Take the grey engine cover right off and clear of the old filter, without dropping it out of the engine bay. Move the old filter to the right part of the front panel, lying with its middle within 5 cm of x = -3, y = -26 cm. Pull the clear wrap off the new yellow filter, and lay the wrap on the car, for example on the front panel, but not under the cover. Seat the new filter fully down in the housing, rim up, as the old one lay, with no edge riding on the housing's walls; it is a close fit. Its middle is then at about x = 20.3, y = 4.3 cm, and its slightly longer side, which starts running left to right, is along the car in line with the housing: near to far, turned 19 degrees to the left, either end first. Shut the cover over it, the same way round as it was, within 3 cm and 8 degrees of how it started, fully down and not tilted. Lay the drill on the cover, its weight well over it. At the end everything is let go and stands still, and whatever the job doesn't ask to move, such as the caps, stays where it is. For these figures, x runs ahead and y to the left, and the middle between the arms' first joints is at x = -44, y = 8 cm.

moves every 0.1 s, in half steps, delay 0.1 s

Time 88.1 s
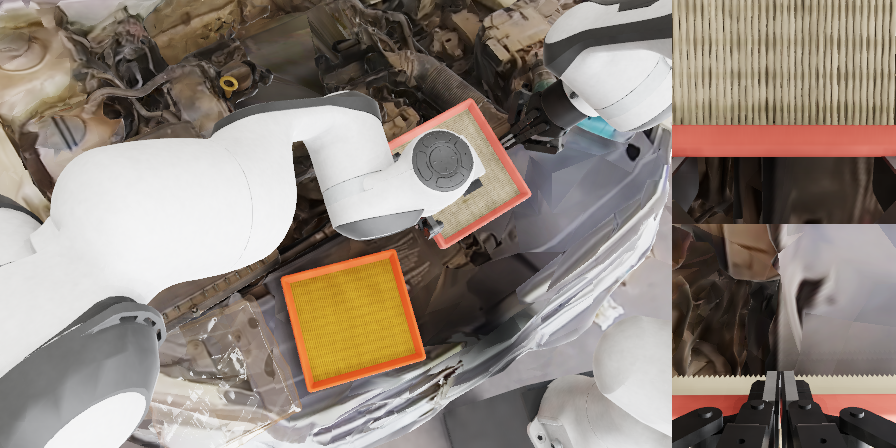C567 R578698371456590504551528419002e598563283 L533703342501594534551528419085e446586266

R507512477501498506499 L544506495506500499500
R502518480 L536512502
R513526472 L547520491
R509522477497498506499 L545510493
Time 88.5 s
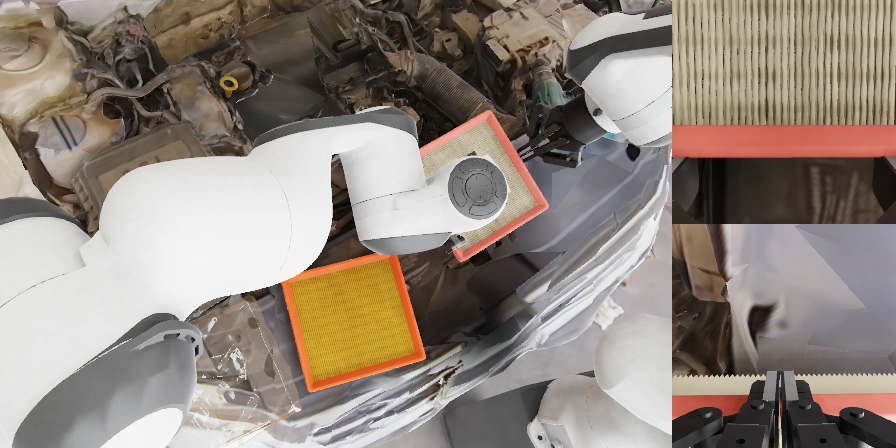C567 R584702367455589505551530419002e600563283 L538707339500594535551530419085e450589266

R489516489499498506499 L525504507
R479516494 L515508510
R477520493 L513512509
R481518492 L517508508
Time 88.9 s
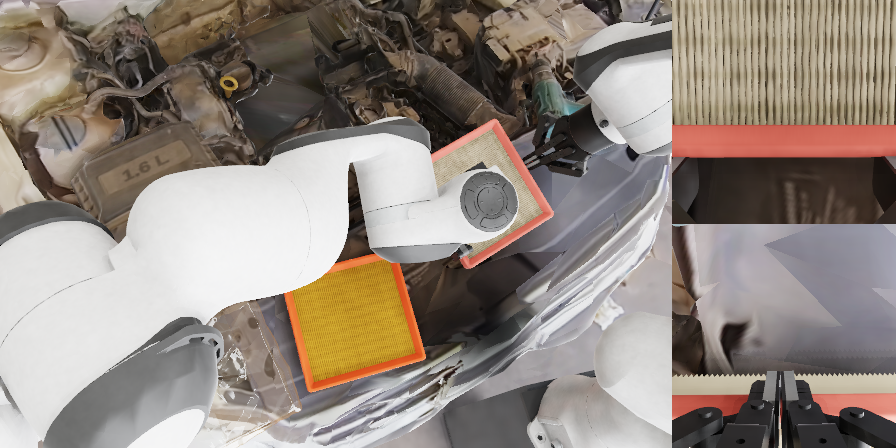C567 R584706367455589505551530419002e602564286 L538711339500594535551530419085e453591266

R481514492 L517502510
R479512492 L517500510
R479512492 L515502508
R479512492 L515502508
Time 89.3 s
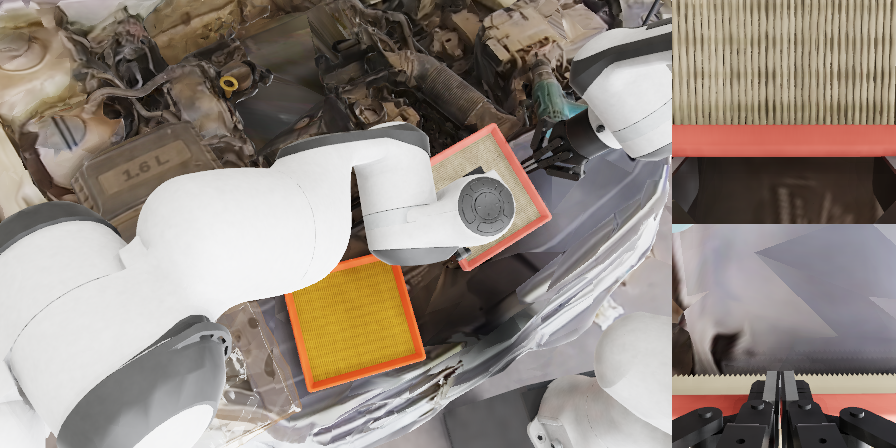C567 R585708367455589505551531419002e603565288 L539712339500594535551530419085e453592267

R479508492 L515498508
R479504490 L515498508
R479504490 L515498508
R479504490 L515498508
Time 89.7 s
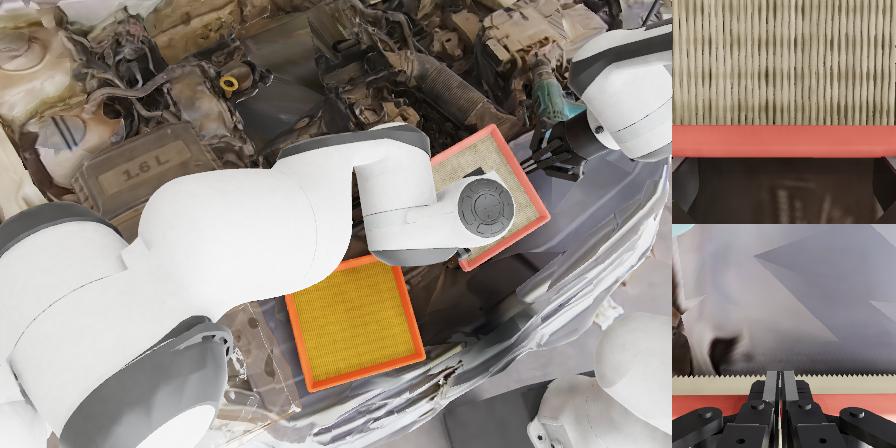C567 R585708367455589505551531419002e603565289 L539712339500594535551530420085e453592267

R479504490 L515498508
R479504490 L515498508
R479504490 L515498508
R479504490 L515498508
R490504497 L502500500
R503504506 L491500493
R509500509 L485498490
R514496513 L478494486
R511474509 L487472491
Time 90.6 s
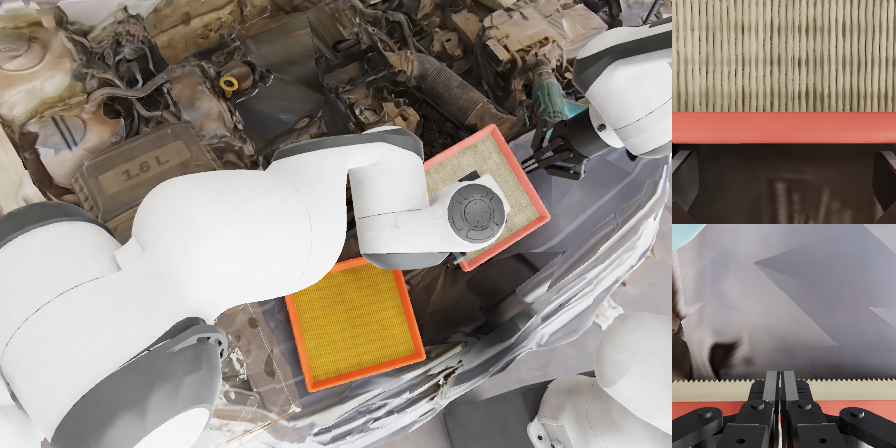C567 R587708369453588504551531420002e603565287 L536712338502593536551530419085e452589265

R505456506 L494456497
R496426500500498500499 L493430491500498500500
R492410497500496498499 L488418481500494500500
R468430486500486496499 L479438458500486496500
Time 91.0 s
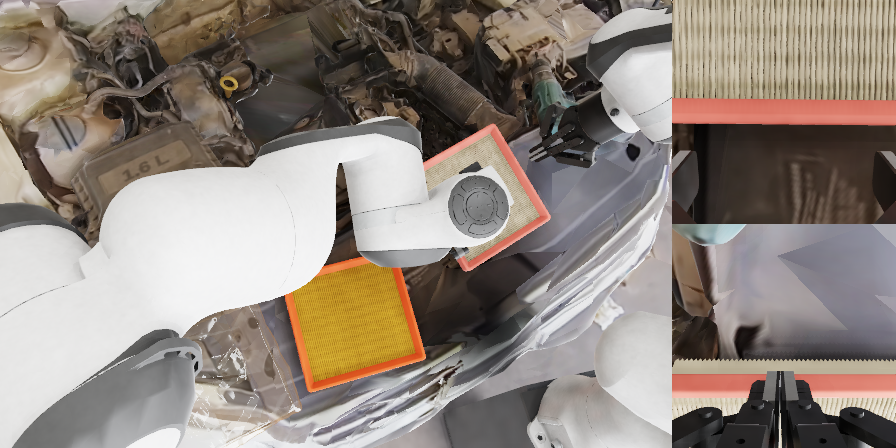C567 R586695369454589504552531421002e600563281 L536700337502593537553531421085e449584261

R447458476501478494499 L475470442501478494500
R439482475501478494499 L477498438501478494500
R443484476503478494499 L479498440503478494500
R443484476503476494499 L477496442503474494500
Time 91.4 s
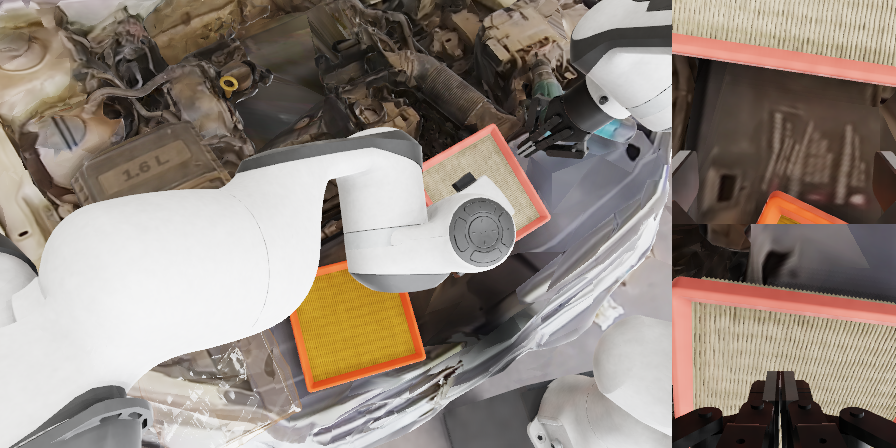C567 R573688364458591497568529433002e592560272 L531696324500592539568529433085e445576253

R441492475501476494499 L473504441501476494500
R439492477503478492499 L477504442503476494500
R441490477503478492499 L477502442503474494500
R439490475503478494499 L478502444503476494500
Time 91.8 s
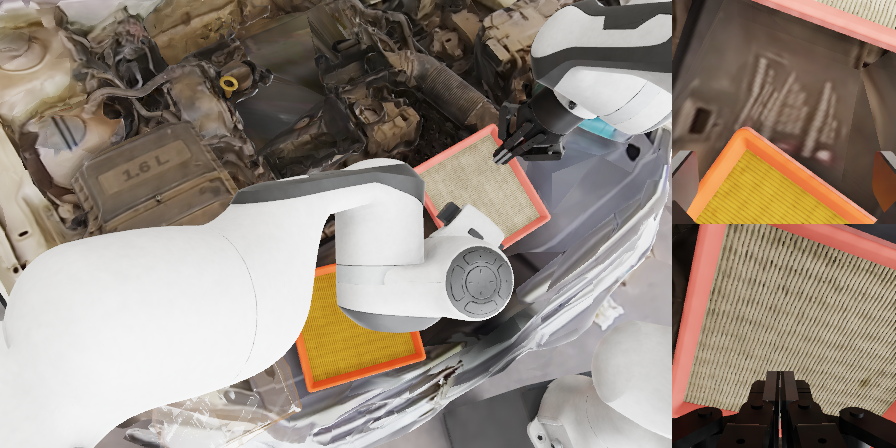C567 R561687358464593492580526447002e588560267 L527697311497592540581526447085e443572247

R439492473501478494499 L479504442504478496500
R441494473501476494499 L478506448503476494500
R439494473503476494499 L478506446503476494500
R437494473503478494499 L478506448503476494500
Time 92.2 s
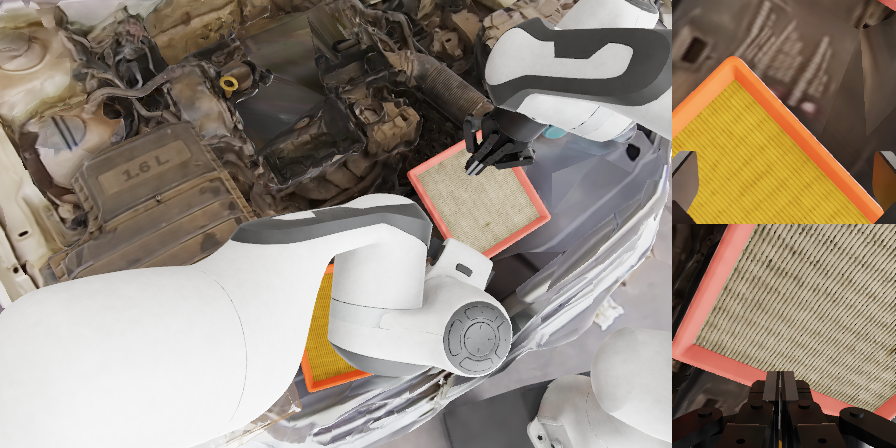C567 R549686353469594488589524461002e586560264 L524698301495591541589523460085e441570242

R440496471503478494499 L478504452504476496500
R436498469501476492499 L480506452504476496500
R462496484502486496499 L488504469502486498500
R462498484502488496499 L487504471502486496500
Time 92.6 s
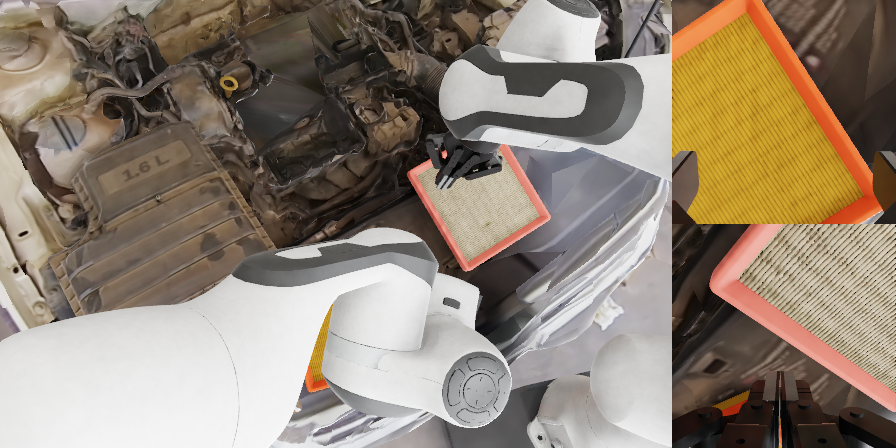C567 R538686347477596485595519475002e584560262 L521700292492590542594521474085e440568238

R455502477502482496499 L484506468501480494500
R431502464503476494499 L480510452503476494500
R449498478502486496499 L490504465504486498500
R462500482502488496499 L489502473504486498500
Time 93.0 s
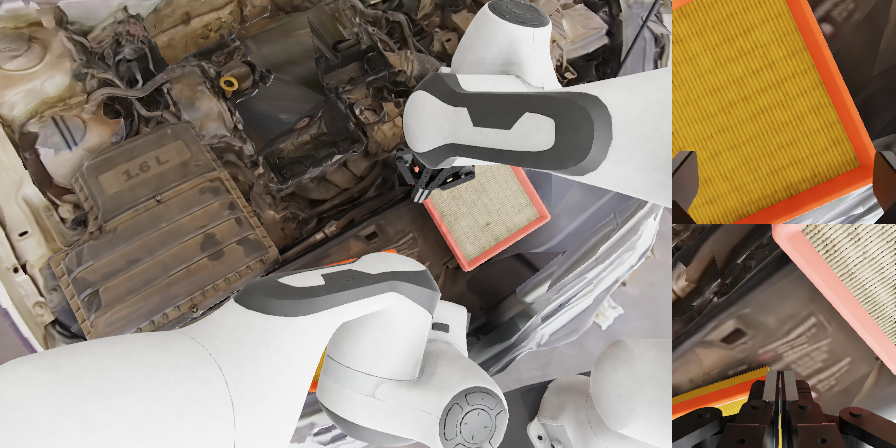C567 R528686341482597485598516488002e583560262 L519701285490590542598517487085e440567236

R455502479502482496499 L487506471502480496500
R429502464501478494499 L483510458502478496500
R451500475502486496499 L490506465502484496500
R460504480502486496499 L489504471502484496500
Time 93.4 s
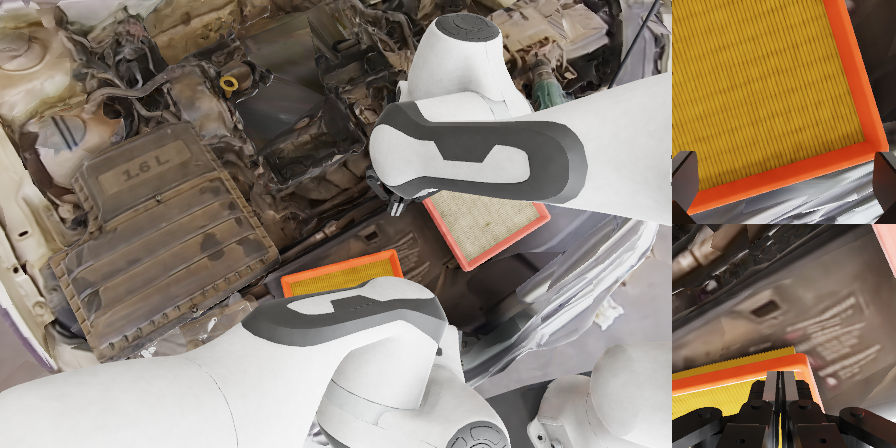C567 R518687335488598484599512503002e582561264 L517703278488590542599513502085e440567234

R453506477502482496499 L484508470502480496500
R434504465502480496499 L483510460502478496500
R451500475502486496499 L490504467502484498500
R468502487502490496499 L490502479502488498500
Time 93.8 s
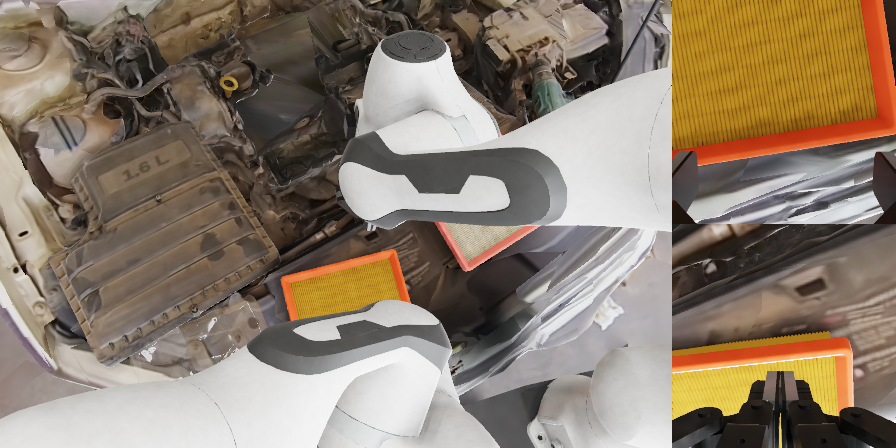C567 R508688329493598484598510515002e581561267 L516705272485590542599510514085e440567232

R470504487502490496499 L490504483500488498500
R464502482502490498499 L489506477500488498500
R470500485502492498499 L494502479500490498500
R479500492500494498499 L492500487502492498500
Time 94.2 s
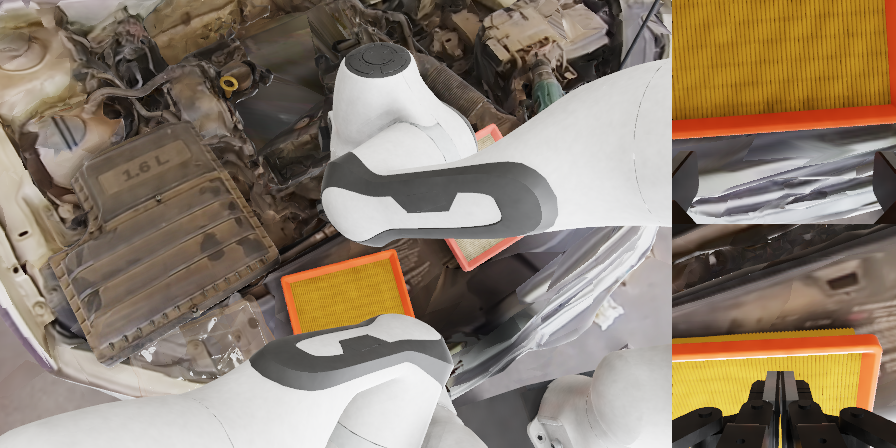C567 R503688326496599485597507522002e581562271 L514706269484590541597508522085e440567230

R481500494500494498499 L493500489
R483500494 L495502489500496498500
R485500492500496500499 L493504491498494500500
R485500492 L495502493498494500500
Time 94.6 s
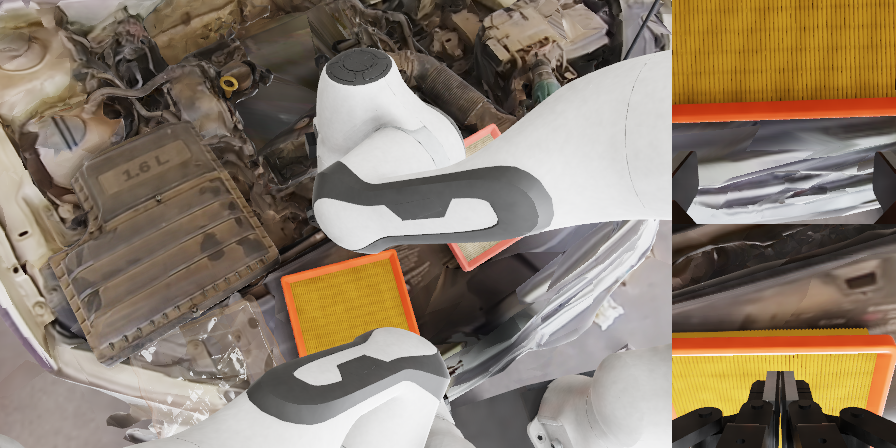C567 R500689324498599485596506526002e580562273 L514706267483590541596506526085e441566225

R485500496500496498499 L495504491500496500500
R490500497 L495502493
R494500499 L497502494
L496502500
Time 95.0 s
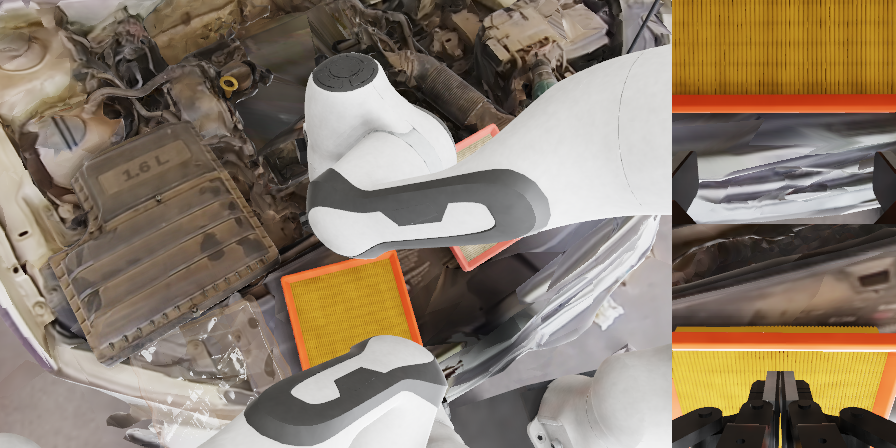C567 R498689324499599485596505527002e580562275 L513706266483589541596506527085e442566222

L498502504
hold
hold
hold
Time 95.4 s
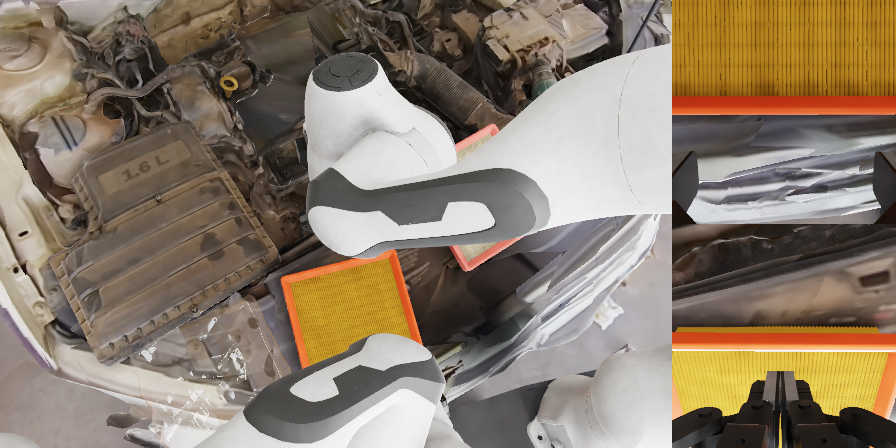C567 R498689324499599485596505527002e580563275 L513706266483590541596506527085e442567222

hold
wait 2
R494520503 L495522507
R491542505 L491542511500500498500
R489566511 L490566515
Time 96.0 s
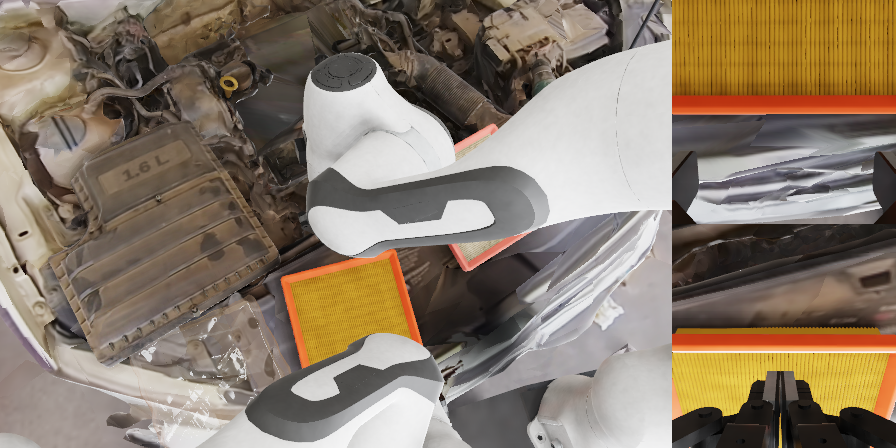C567 R497692324499599484596505527002e580564280 L512710267483590541596506527085e445568221

R492572517 L492570515
R496542515 L497542510
R493532509 L499532510
R493532509 L497530510e531524472
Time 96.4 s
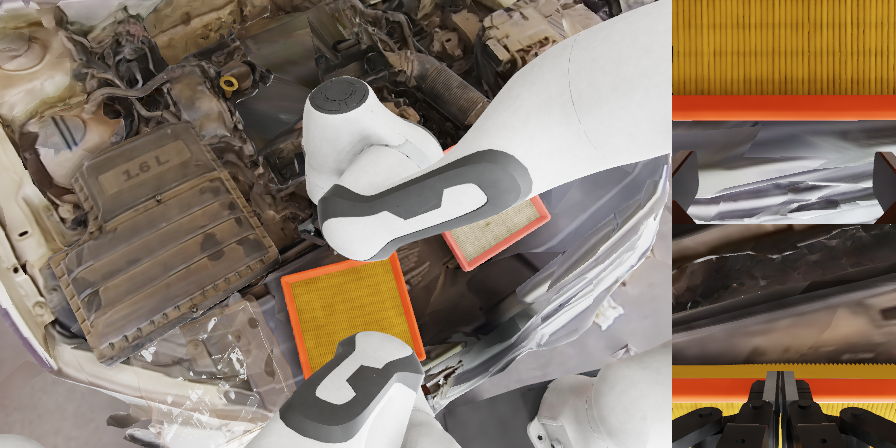C567 R496704327499599484596505527002e579570294 L511721270483590541596505527085e456575217

R494540505 L493536513e536528466
R496534502 L497530508
R500512502 L498508504
R497504494 L497498512
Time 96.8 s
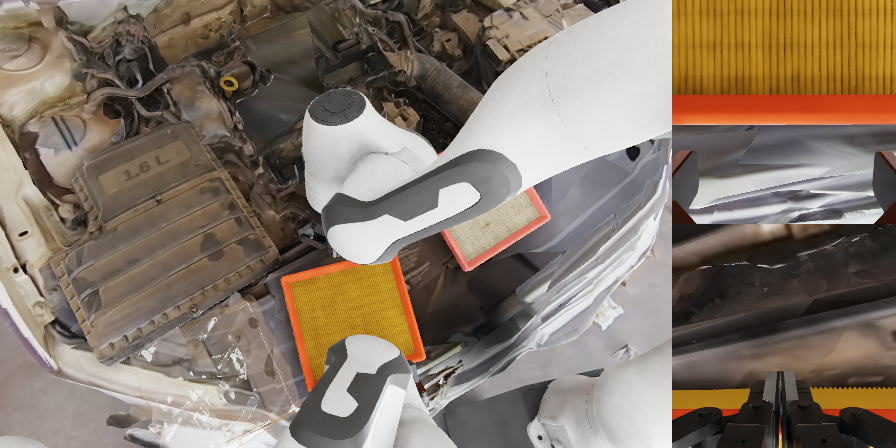C567 R496709327499599484596505527002e578572297 L510726271483590541596505527085e460578213

R501504490 L496498515e506506479
R505506489 L495498513e507508471
R506504485 L496496515
R506502481 L494496517
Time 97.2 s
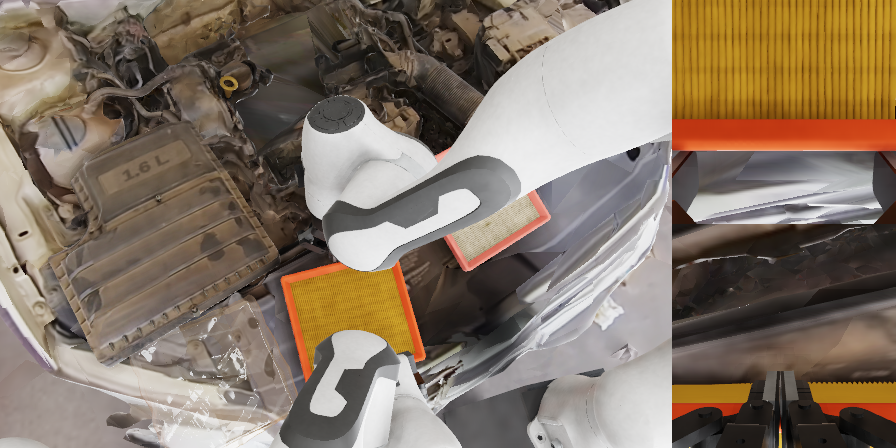C567 R496710325499599484596505527002e577571297 L509726273483590541596505527085e461579211

R506502479 L495492523
R505504475 L492492521e502504486
R505506475 L494492519e502504482
R503506477 L494492519
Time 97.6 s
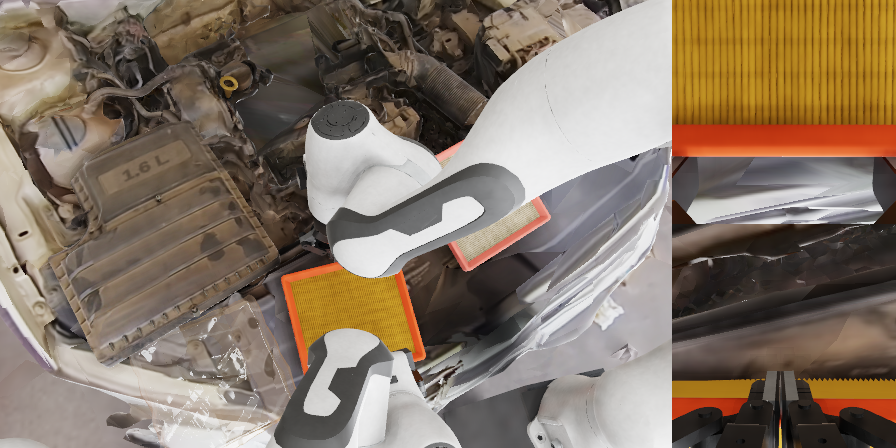C567 R497710324498599486596506527002e577571296 L509726274484590540596505527085e461579210

R505500475 L496488519
R505494475 L498482518
R507478473 L498468514
R509468471 L497456510
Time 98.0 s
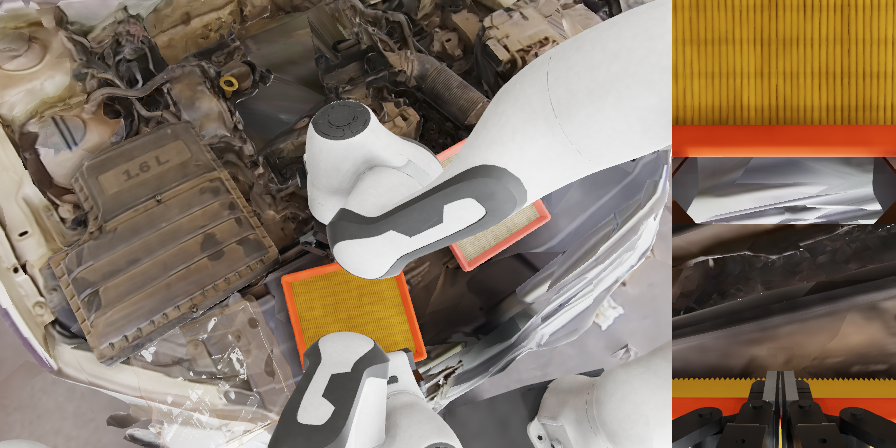C567 R497707324498599486596506527002e578568291 L510723274484590540596505527085e458577208

R510454467 L499440506e460472482
R512446464 L500432504e454470483
R510468467 L499456508
R507492475 L496480515
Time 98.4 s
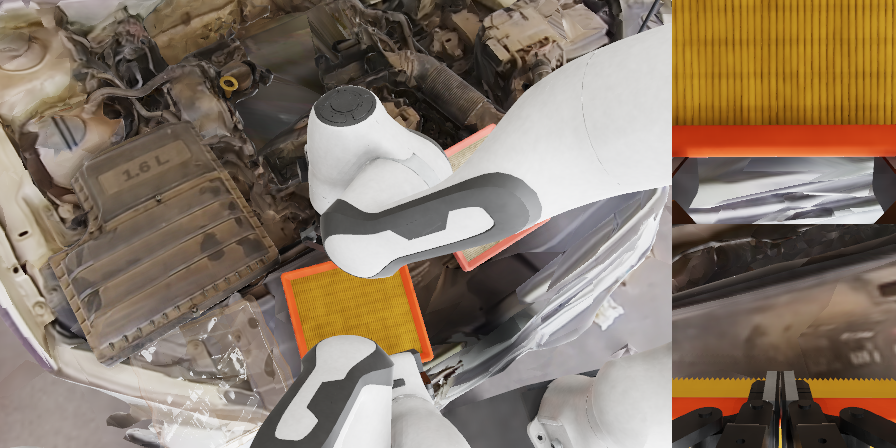C567 R498697321498599487596505527002e580565284 L511714271484590540596505527085e453574206

R504512483 L491498523
R506512481 L494496521
R504506479 L494496521
R504506479 L494496521
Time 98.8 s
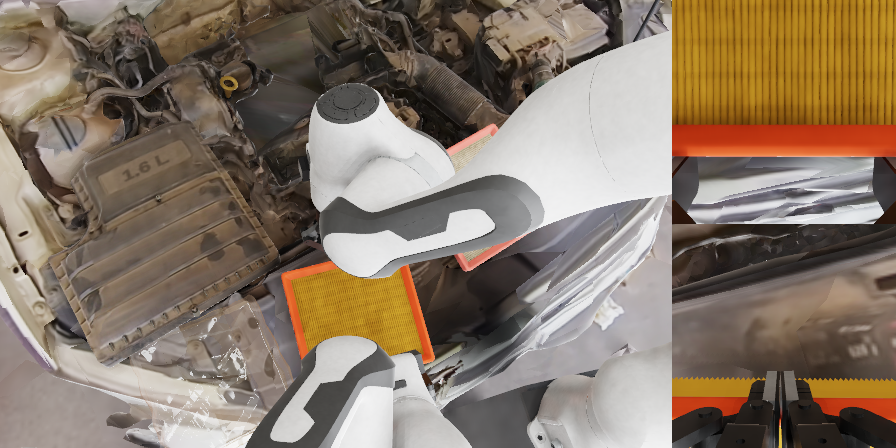C567 R498698322498599486596506526002e580564282 L510714272484590540596505526085e450572207

R504506479 L494496521
R504506479 L494494521
R504492498496506498499 L484480536502506502500
R502480518496512498499 L472468554502512504500
R503458548494522501499 L453446582500524504500
R501448562494528503499 L442434595498530504500
R502462556494528503499 L446446593500530504500
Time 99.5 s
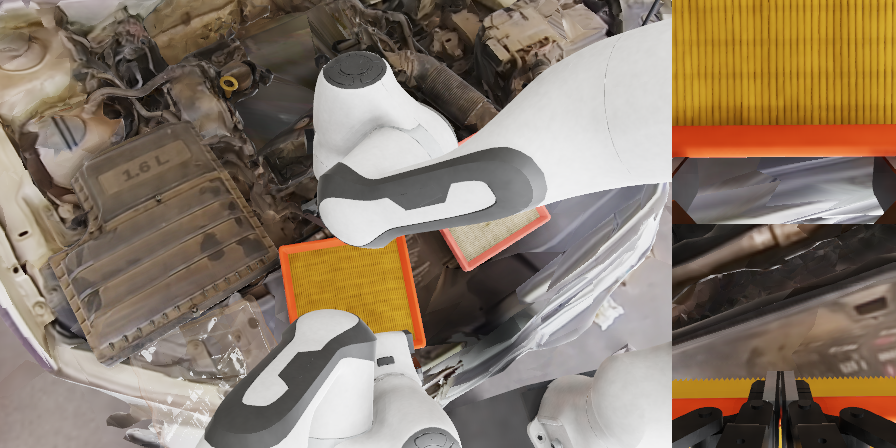C567 R498689337493599487599509509002e581564283 L502705285489590541599508510085e443568214

R501480540494522503499 L457464581500524504500
R504496532492520501499 L466476572502522504500
R502498516494514501499 L478478559502516502500
R498498520494514501499 L475480563502516500500
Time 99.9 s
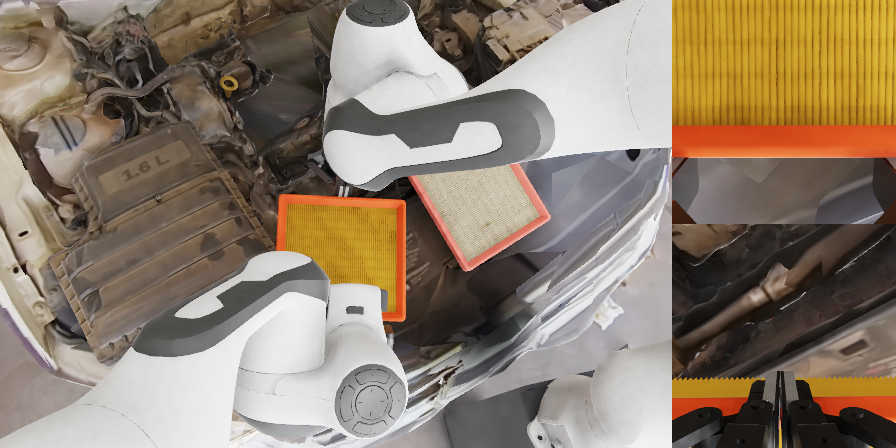C567 R499686347488598486599511494002e583565287 L495701296492591542599510495085e435564222

R499500522496518500499 L469484568502520504500
R500500538494522503499 L465480584502524504500
R497502523494514503499 L477480567502516500500
R496502517494514503499 L481482563502516500500
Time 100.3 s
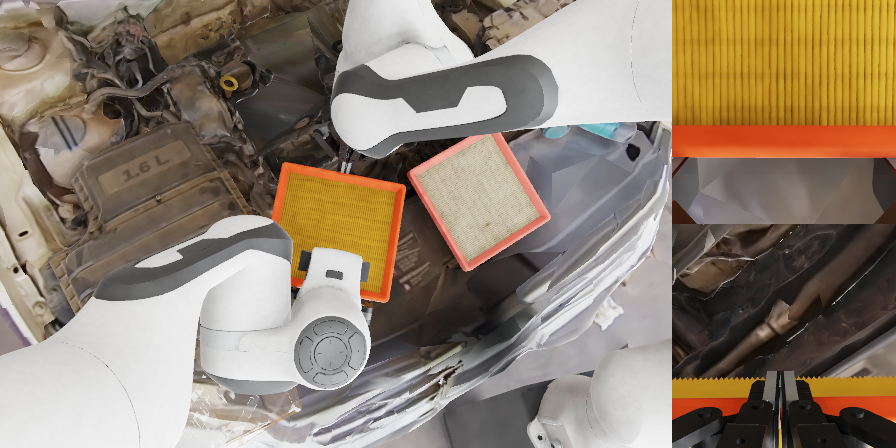C567 R500685357485598487598513482002e584567291 L489700306496591542598512483085e433563226

R498504518494518501499 L477486567502520502500
R500502534496522502499 L471484586502524502500
R494504519496514502499 L481484567502516500500
R493504513496512502499 L487486560502516502500
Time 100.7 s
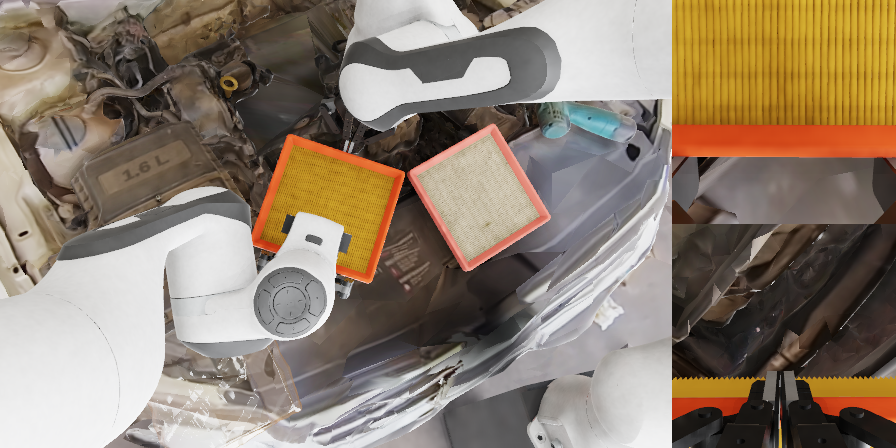C567 R502685366481598489594515469002e585569295 L483699317500591541594514469085e432564231

R494504517494516503499 L487488566502518502500
R494504535494520505499 L478484587502522500500
R490506519494514505499 L485484566502516498500
R491506511496514502499 L491486559502516500500
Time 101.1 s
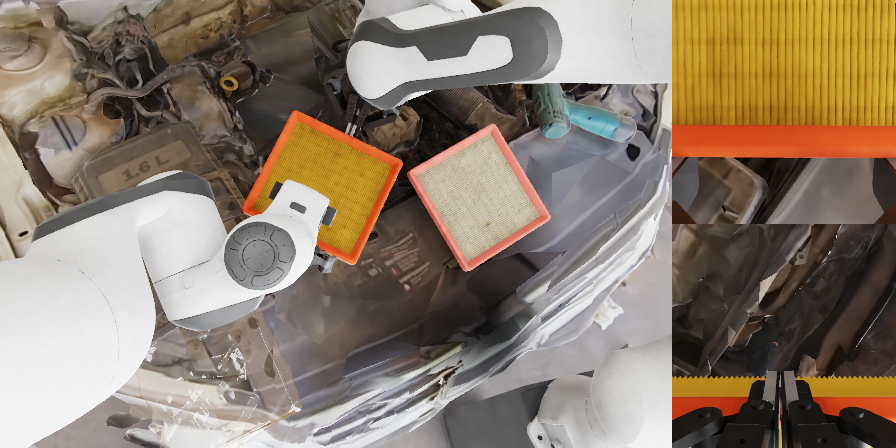C567 R503685374477597491588516456002e586571299 L477699329503591540589516456085e433565237

R492504517496518502499 L491486565502518502500
R491502531496520504499 L482484587502522502500
R486504518496512504499 L491486563502516498500
R487506514496512502499 L497488559502516498500
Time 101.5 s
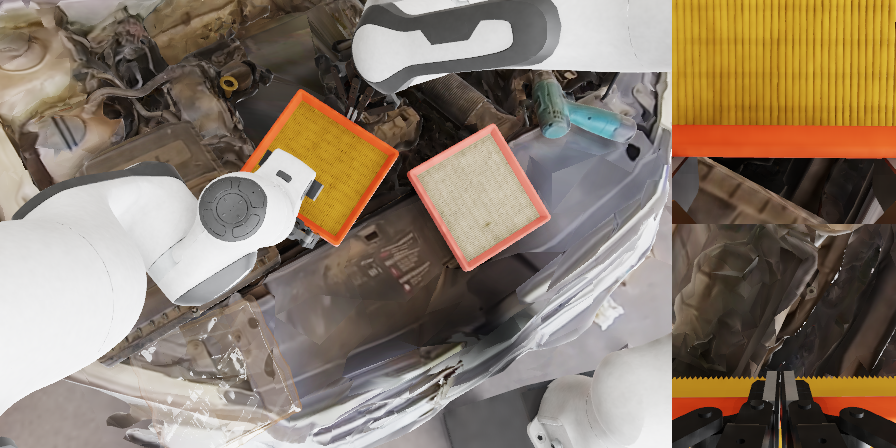C567 R504685382475596493582518446002e586573303 L473698339506592539582518446085e432566243

R488504517496518502499 L493490565502518500500
R487504532496520504499 L486486586504522500500
R486506518496512504499 L495488563502516500500
R485506514496512504499 L498488557502514500500
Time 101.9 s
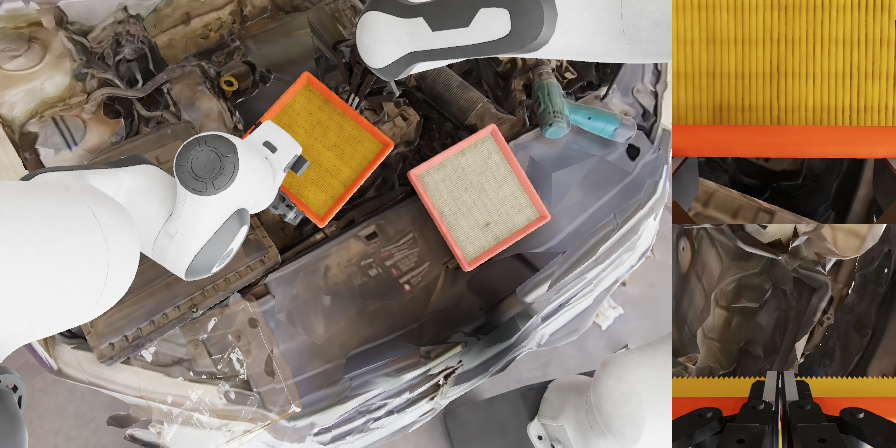C567 R504686389472596495574518436002e586575306 L468698351509592537575519436085e429568250

R484502520496518504499 L497488565502518500500
R484504532496520504499 L489488584502522500500
R480504516496512504499 L497490563502514500500
R482504516498512504499 L502492556502514500500
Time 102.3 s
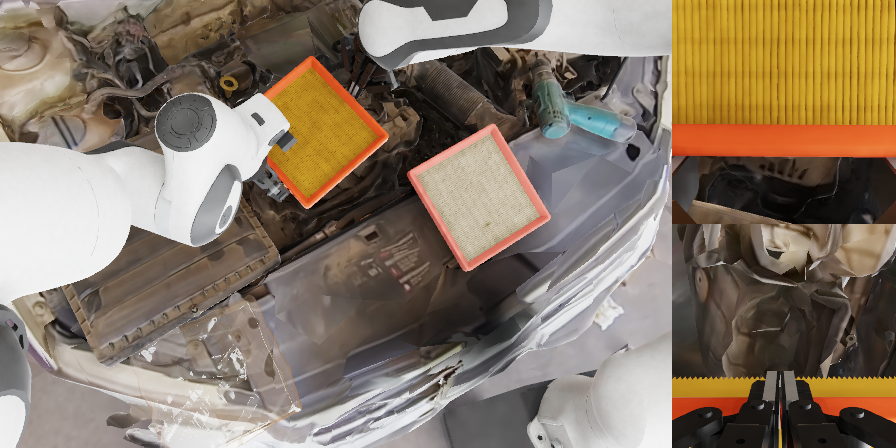C567 R505687397470595498565519426002e586579310 L463698363512593535565519427085e426572259

R482504520498516504499 L501490564502518500500
R479506525498516504499 L494492573500518500500
R475508525496514504499 L496496567500516500500
R480508518496512504499 L506494554502514498500
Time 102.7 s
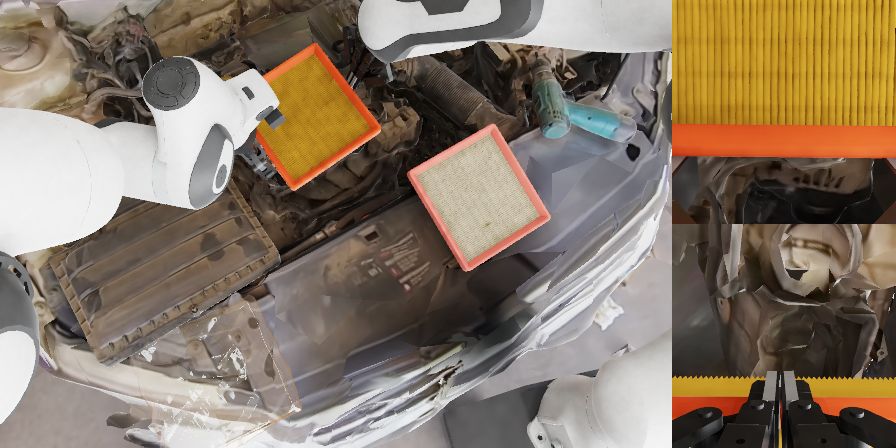C567 R504689403469595501555519419002e585581313 L459699375514593533556520419085e424575265

R478504517498510504499 L504494552502512498500
R476502505498506504499 L508494533502506498500
R476506503 L511500525
R476512501 L512504521504502498500
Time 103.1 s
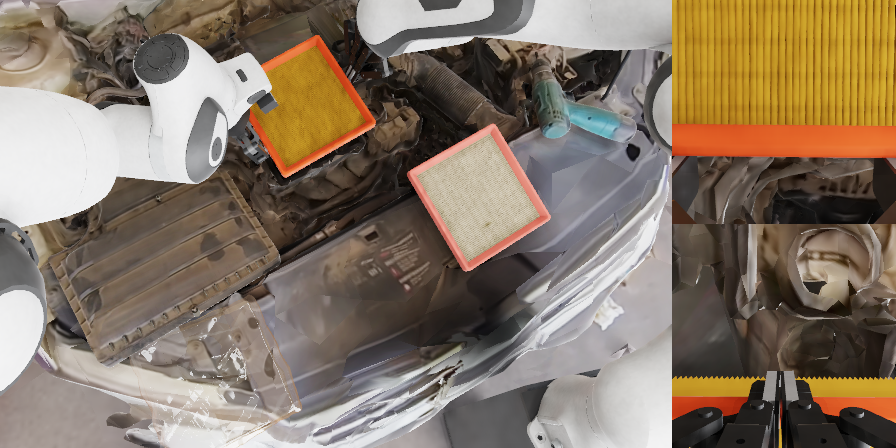C567 R503691407468595502551520417002e584584316 L457700380516594532553519417085e423579270

R474514505 L511506525
R474510501 L511504523
R476506499500502502499 L514500519
R478506499 L514498519502502498500
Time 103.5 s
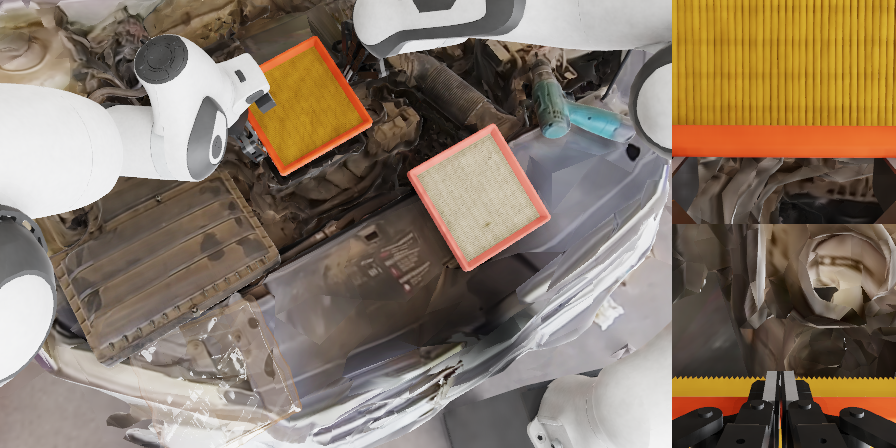C567 R502694409468595503551520416002e583587318 L456703383516594532552519417085e422581272

R476508499 L512500519
R476506499 L512500519
R477502497 L516496514
R479498492 L517492510
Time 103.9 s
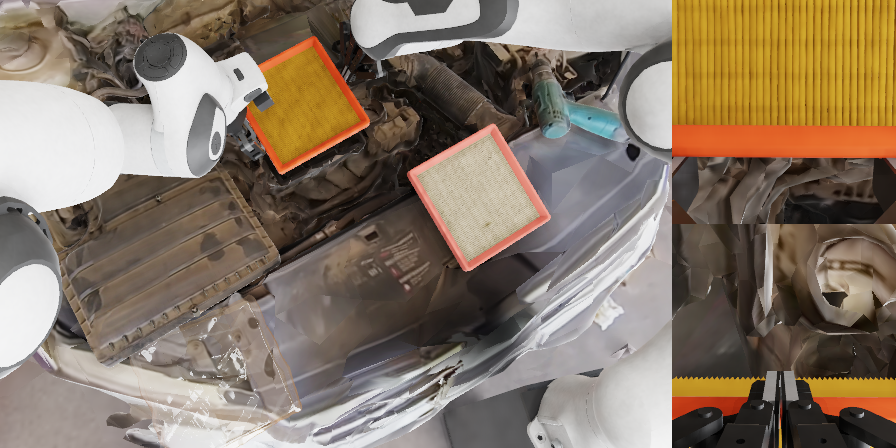C567 R502695411468595503551520416002e582588319 L455704384516594531552519417085e422582274

R481496490 L519488508
R481496488 L519490508
R481498488 L519490508
R480498486 L519490508
R480498486 L519490508
R480496486 L519490508
R479496488 L519490508
R480504486500500504499 L517496508506502499500
R482510484503502506499 L519502508508504501500
R480524484503500506499 L517516506508502501500
